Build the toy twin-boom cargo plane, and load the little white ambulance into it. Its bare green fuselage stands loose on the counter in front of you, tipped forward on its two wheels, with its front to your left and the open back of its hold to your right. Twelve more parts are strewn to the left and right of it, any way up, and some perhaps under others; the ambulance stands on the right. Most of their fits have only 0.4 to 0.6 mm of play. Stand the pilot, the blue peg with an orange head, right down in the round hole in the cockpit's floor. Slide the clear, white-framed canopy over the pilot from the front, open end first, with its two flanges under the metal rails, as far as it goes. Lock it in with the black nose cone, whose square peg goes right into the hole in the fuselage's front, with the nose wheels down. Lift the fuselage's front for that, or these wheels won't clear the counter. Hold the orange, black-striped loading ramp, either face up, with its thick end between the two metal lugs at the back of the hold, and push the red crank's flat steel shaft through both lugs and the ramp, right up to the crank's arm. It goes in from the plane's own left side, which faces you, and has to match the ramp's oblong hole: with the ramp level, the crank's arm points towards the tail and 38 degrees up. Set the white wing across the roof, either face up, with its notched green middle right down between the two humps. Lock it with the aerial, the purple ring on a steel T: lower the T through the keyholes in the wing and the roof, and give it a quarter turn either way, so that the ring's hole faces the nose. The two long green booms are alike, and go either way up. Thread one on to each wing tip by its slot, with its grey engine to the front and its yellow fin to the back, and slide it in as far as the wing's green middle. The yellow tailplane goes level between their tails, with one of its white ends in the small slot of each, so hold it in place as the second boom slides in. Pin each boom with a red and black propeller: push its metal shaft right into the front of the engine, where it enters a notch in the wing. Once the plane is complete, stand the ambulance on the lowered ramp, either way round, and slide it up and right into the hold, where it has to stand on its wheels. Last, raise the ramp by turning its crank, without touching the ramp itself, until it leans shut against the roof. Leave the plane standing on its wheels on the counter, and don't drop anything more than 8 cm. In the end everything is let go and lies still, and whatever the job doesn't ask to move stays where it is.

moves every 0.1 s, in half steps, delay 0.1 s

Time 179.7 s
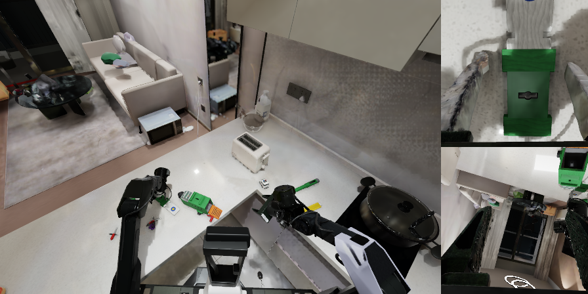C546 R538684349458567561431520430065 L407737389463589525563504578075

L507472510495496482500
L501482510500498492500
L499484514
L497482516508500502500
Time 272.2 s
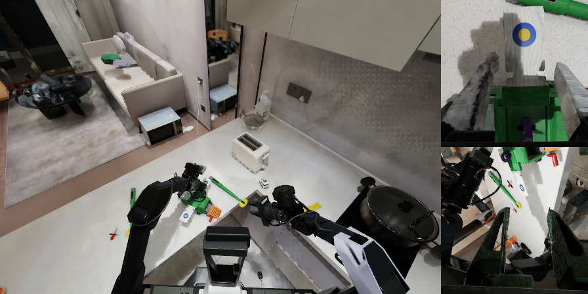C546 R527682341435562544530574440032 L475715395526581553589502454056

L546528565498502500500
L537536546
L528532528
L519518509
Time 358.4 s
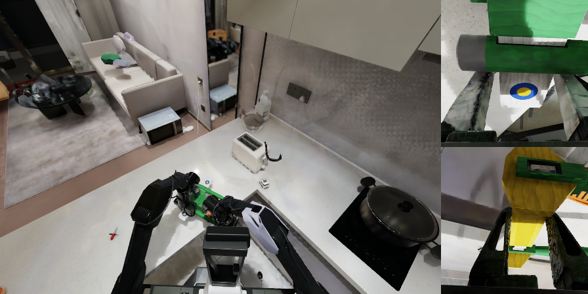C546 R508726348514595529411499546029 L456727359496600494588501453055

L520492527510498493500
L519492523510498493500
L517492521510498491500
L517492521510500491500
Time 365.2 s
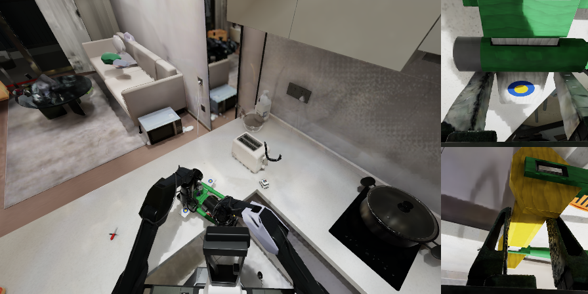C546 R508726347514595529411499546030 L457726363493599491582501443055

L509506517506498498500
L511506517506498496500
L511506517506498496500
L509506517506498498500
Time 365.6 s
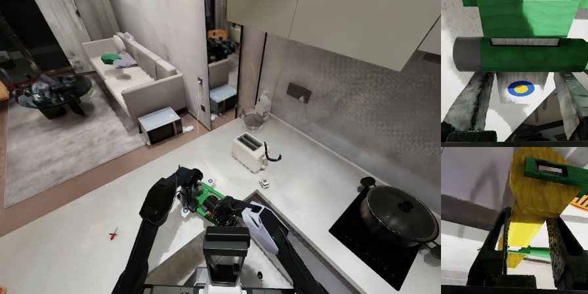C546 R508726347514595529411499546030 L457726363493599490582501443055

L509506517506498498500
L509506517506498496500
L509506517508498496500
L509506517508498496500
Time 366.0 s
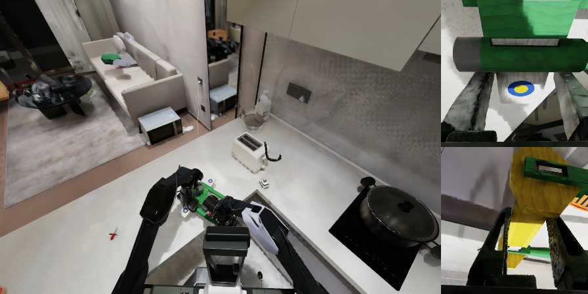C546 R508726347514595529411499546030 L457726363492599490582500443055

L511506515506498496500
L509506517506498498500
L509506517506498498500
L509506517506498496500
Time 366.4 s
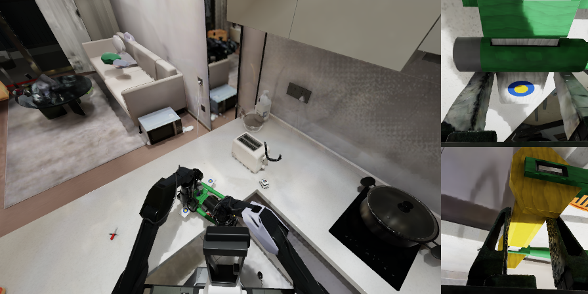C546 R508726347514595529411499546030 L457726363492599490582500443055

L509506515508498496500
L509506515508498496500
L509506517506498498500
L509506517506498498500
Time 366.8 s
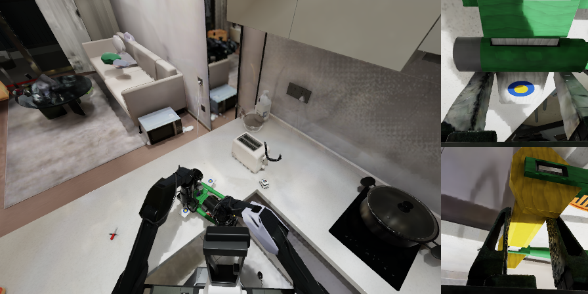C546 R508726347514595529411499546030 L457726363493599490582501443055

L509506517506498498500
L509506517506498496500
L509506517506498496500
L511506519508498496500
L515504523508498496500
L518504527508498496500
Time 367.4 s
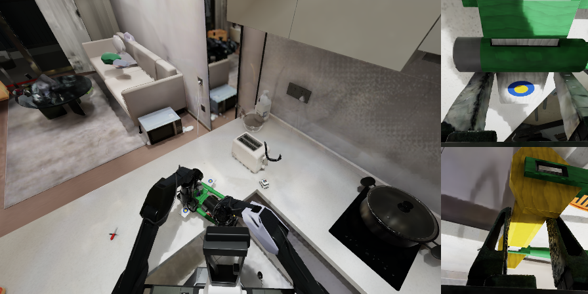C546 R508726347514595529411499546030 L457726363492599490582500443055

L520504531508498496500
L520504531508498496500
L518504529510498495500
L515504523510498495500
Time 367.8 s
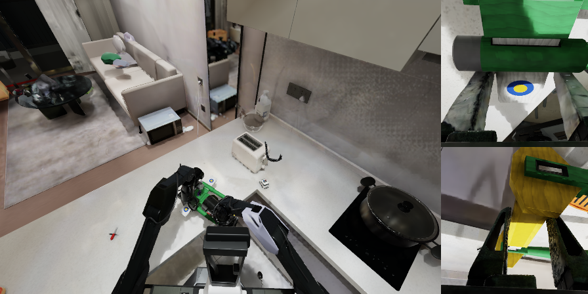C546 R508726348514595530411499546030 L458726364492599489582500443055

L513502517508498496500
L513502517508498496500
L513504517508498496500
L513504517508498496500
L513502517508498496500
L513502517508498496500
L513504517508498496500
L513504517508498496500
L513502517508498496500
L513502517508498496500
L517502521508498496500
L520502525508498496500
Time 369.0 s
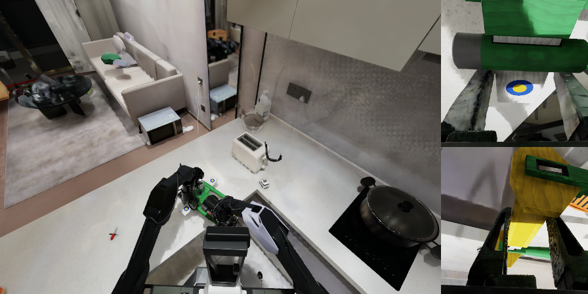C546 R508725348514595530411498546030 L458726365492599489582501443055

L522502527510498495500
L524502529510498495500
L522500527510500493500
L519502523510500493500
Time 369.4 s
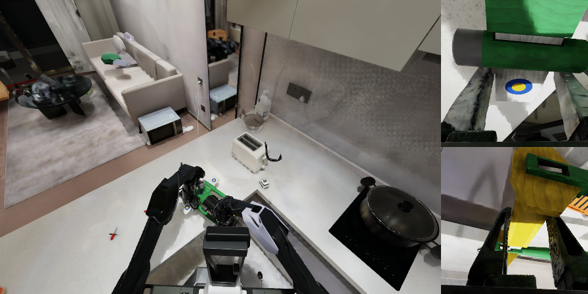C546 R508725348514595529411499546030 L459726366491599489582501443055

L517502521510498493500
L517502521510498493500
L517500521510498493500
L517500521510498493500
L517502521510498493500
L517502521510498493500
L517502521510498493500
L517502521510498493500
L517502521510498493500
L517502521510498493500
L517500521510498493500
L520500525510498493500
L524500527510498493500
L526500531510498493500
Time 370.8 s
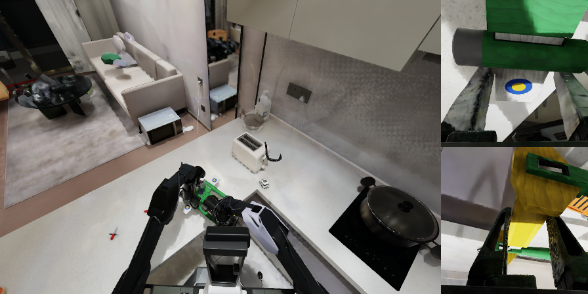C546 R508725348514595529411499546030 L459726366491599488582500443055

L528500532512498493500
L526500531512498493500
L524500529514498493500
L522500525512498493500
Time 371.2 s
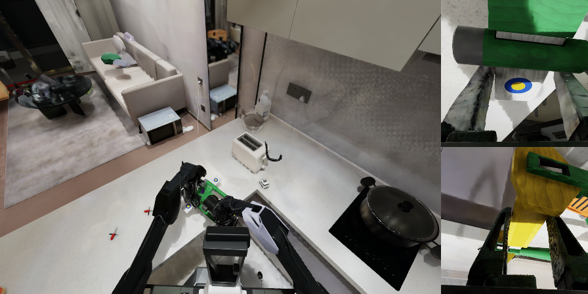C546 R509725348514594530412499547030 L461726368491599488582500442055

R496500496 L515500515508498496500
R496500496 L513500513506498496500
R496500496 L511502509506498496500
R496502496 L510502507
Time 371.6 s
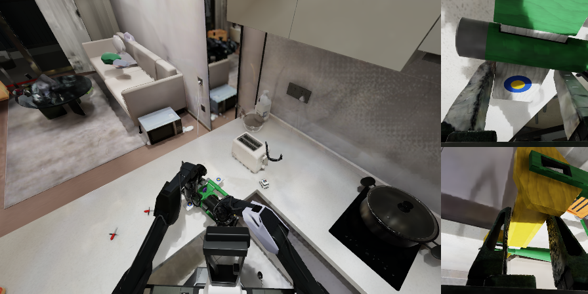C546 R509725348514594530412499547031 L462726370493599491582501443055

R496502496 L508502506
R496500496 L508502506
R496500496 L508500506
R496500496 L508502506
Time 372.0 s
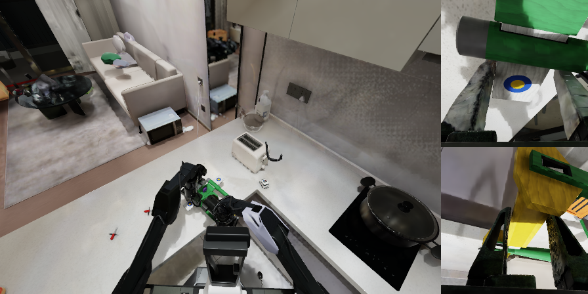C546 R509725348514594530412499547031 L462726370493599492582501443055

R498500496 L508500506
R498500496 L508502506
R498500496 L508502506
R498500496 L508500506
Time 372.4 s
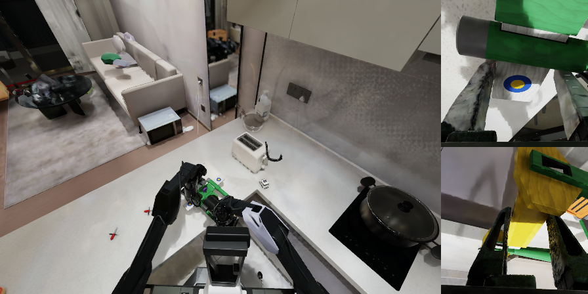C546 R509725348514594530412499547031 L462726370493599492582501443055

L508500506
L508502506
L508502506
L508500506
L508500506
L508502506
L511500509
L515500513
L517500513506500496500
L515500511506500496500
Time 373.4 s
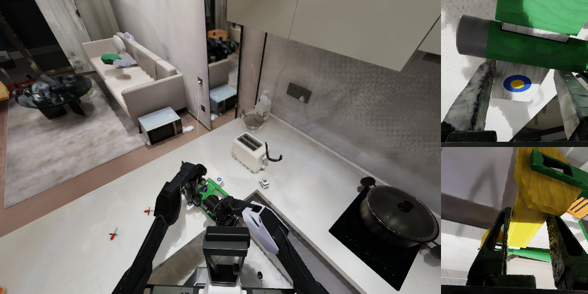C546 R508726348514594530412499547031 L462726371494600493582501443055

L508500502
L508500500
L506502498
L506502498
L506500498
L506500498
L506502498
L506502498
L506500498
L506500498
L506500498
L506500498
L506502498
L506500498
L506500498
L506500498
L506502498
L504502498
L502502498502500498500
L500496494
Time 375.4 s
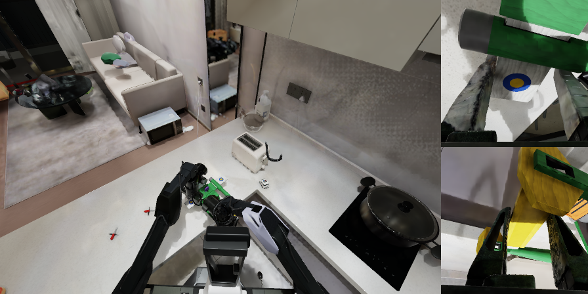C546 R509726348514594530412499547031 L463726372495600495582501443055

L498490492
L486468465499498516500
L474448435494498534500
L483444445498508528500
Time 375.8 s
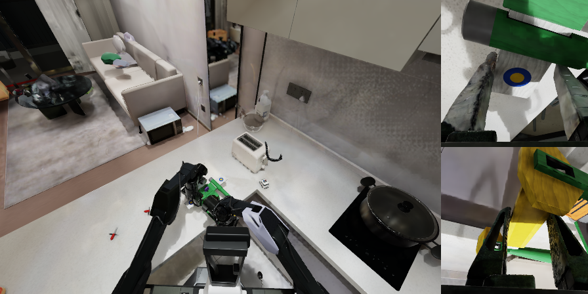C546 R508725347514595529411499546031 L462723369489599496584507445055

L495452476503516512500
L491476490503524512500
L489496491499530518500
L495506486495524518500
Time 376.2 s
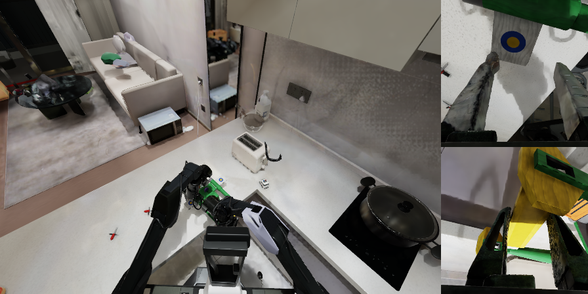C546 R508725347514595529411499546031 L462716366479598502575517437055

L495506486495518514500
L491508488493510510500
L489502489494504506500
L487500491494502506500
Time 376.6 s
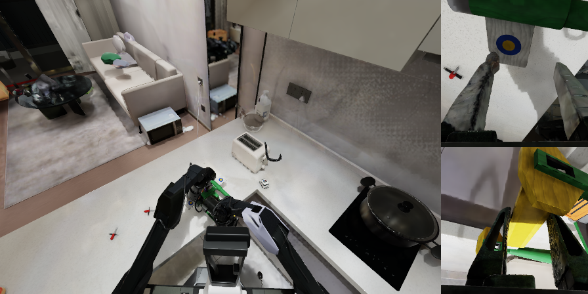C546 R508725347514595529411499546031 L463718366474597504568521430055

L487500489494502506500
L487498491496502504500
L487500489494502504500
L492498492
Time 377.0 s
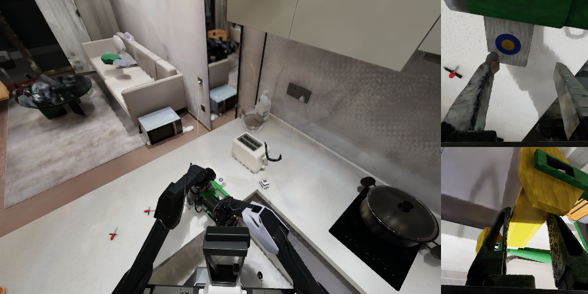C546 R508725347514595529411499546031 L462718365473596502567521429055

L494496498
hold
hold
hold
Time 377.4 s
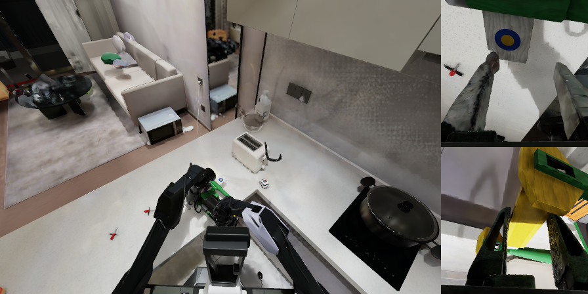C546 R508725347514595529411499546031 L462717364473596502567520428055

L494504498498500500500
L488508497494500500500
L486518497492500498500
L490526497490498499500
L494530494490498503500
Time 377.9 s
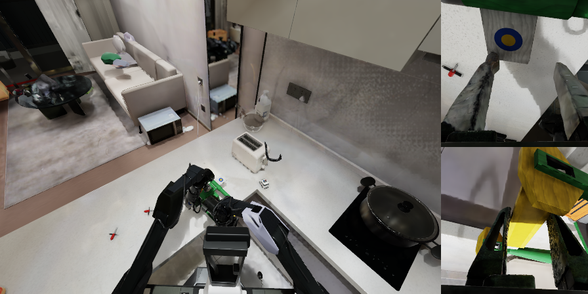C546 R508725347514595529411499546031 L460720364472596498566518427055

L498530494492498504500
L508528494498494508500
L514522491507490512500
L527518486513482511500
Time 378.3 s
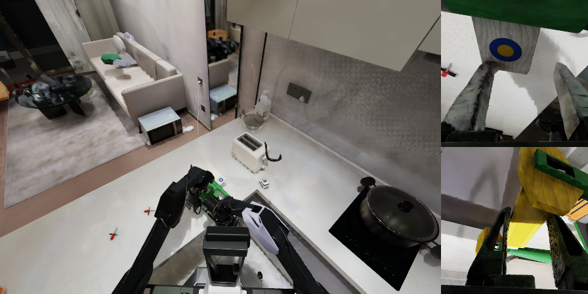C546 R508725347514595529411499546031 L459724363468595496568520430055

L525514486506488506500
L515512489
L506512496
L506510496
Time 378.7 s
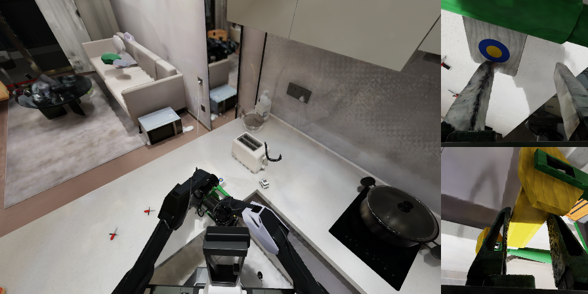C546 R508725347514595529411499546031 L461725362464593499572526436055

L506510498
L506510498
L506510496
L506510498
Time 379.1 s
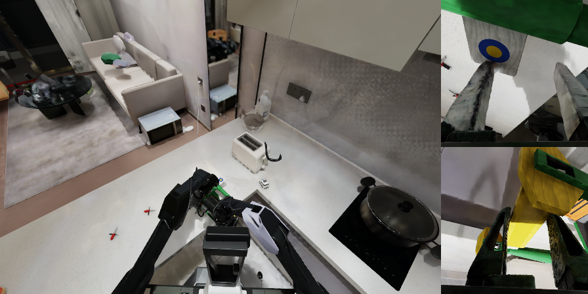C546 R508725347514595529411499546031 L461725362464593498572526436055

L504510498
L504508498
L504508498
L506506498
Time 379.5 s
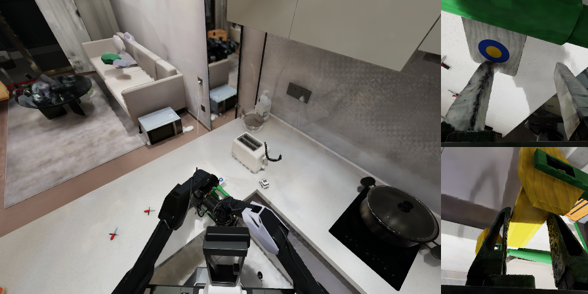C546 R508725347514595529411499546031 L461725362464593498572526436055

L504506500
L504506500
L504506500
L504506500
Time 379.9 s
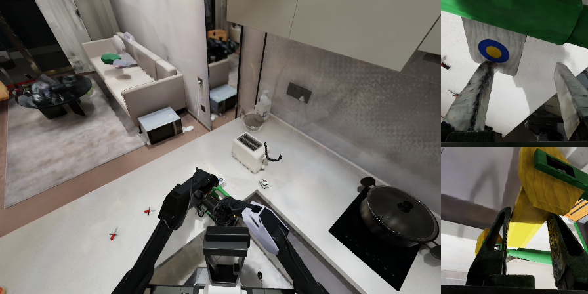C546 R508725347514595529411499546031 L461725362464593498572526436056

L504506500
L504506500
L504506498
L508506502
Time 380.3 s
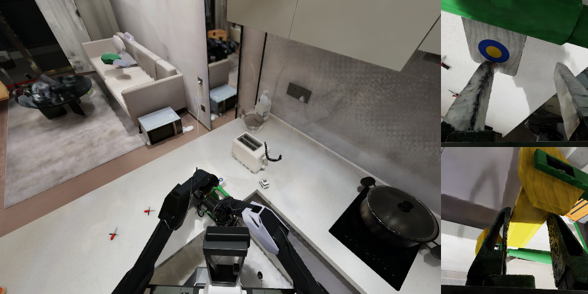C546 R508725347514595529411499546031 L461725362464593498572526436056

L512504505
L514506507
L514506507504502496500
L510506505
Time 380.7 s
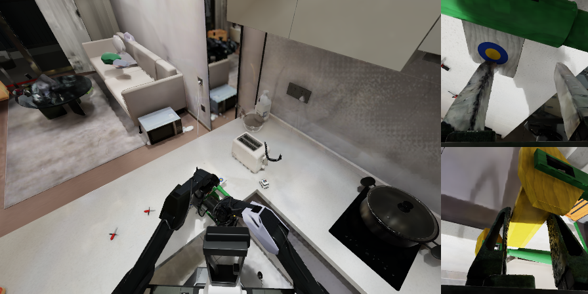C546 R508726347514595529411499546031 L462725362465594499572526436056

L508506504
L508506504
L506506502
L506506502
